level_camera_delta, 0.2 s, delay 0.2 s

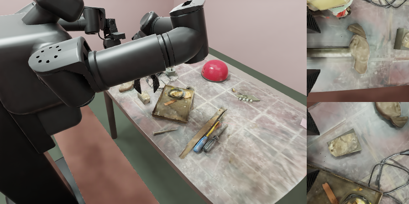R -29 602 721, 6 99 8, 100 -7 6, 58. L -203 638 949, 14 94 -32, -81 -8 -58, 61. Camera 707, 0 68 73, 100 0 0

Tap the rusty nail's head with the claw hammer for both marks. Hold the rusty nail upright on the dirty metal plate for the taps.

R518499438512554495499 L500500500500500500499
